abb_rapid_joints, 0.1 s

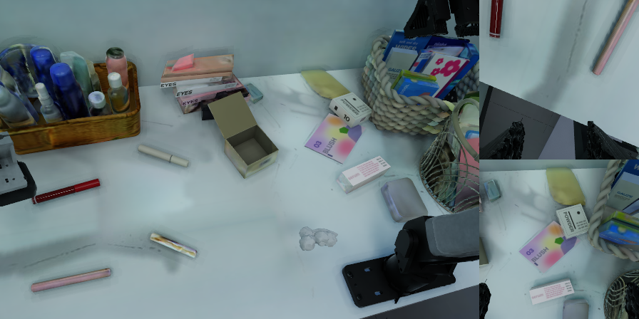R joints -14 76 99 -84 -7 -11, 277 -442 312, 50 1 -87, -1 -100 -1, 94. L joints -54 74 64 -72 -2 13, 142 219 144, 10 -8 -99, -92 -39 -6, 46. Camera -86 -8 574, 53 -24 -81, -23 -96 13
T_ROB_R: MoveAbsJ [-13.8,76.3,99.4,-83.6,-6.9,-11.4], vmax, fine, tool0;
T_ROB_R: g_MoveTo 94.0;
T_ROB_L: MoveAbsJ [-53.6,73.8,63.6,-72.2,-1.8,13.2], vmax, fine, tool0;
T_ROB_L: g_MoveTo 45.5;

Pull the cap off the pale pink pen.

T_ROB_L: MoveAbsJ [-59.8,79.2,62.8,-68.7,-1.5,14.5], vmax, fine, tool0;
T_ROB_L: g_MoveTo 45.6;
